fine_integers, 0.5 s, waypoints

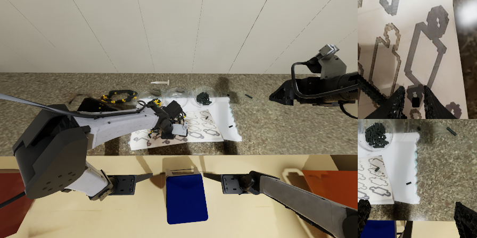R 275 -356 311, 46 1 -89, -2 -100 -2, 94. L 243 33 15, -3 -23 -97, -100 9 1, 25. Camera 68 6 573, 44 -1 -90, -1 -100 1
27516,-35609,31146,-30326,422,-7449,9400,24313,3310,1506,19934,-21885,2232,2457

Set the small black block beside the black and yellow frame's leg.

27515,-35607,31153,-30325,420,-7452,9400,24321,3504,1509,19923,-21810,2178,1614
